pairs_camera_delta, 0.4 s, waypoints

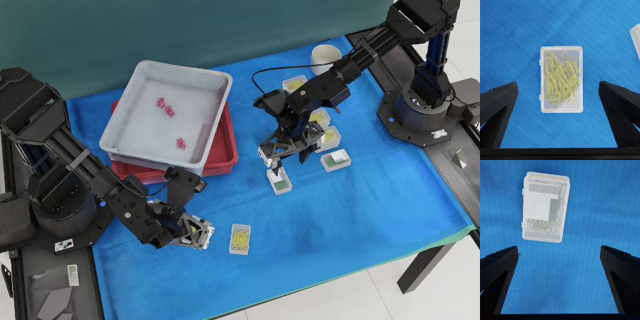R 116 9 1156, 0 57 82, 88 -39 26, 66. L -115 140 1078, 24 6 97, 90 36 -24, 66. Camera 1039, 1 -57 -82

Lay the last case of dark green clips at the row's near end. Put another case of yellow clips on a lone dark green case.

R: position x=-15 y=+13 z=+6 rotation rx=-0.5 ry=+3.6 rz=+6.4 grip=+1 | L: position x=+0 y=+0 z=+0 rotation rx=-0.1 ry=+0.0 rz=+0.0 grip=+1
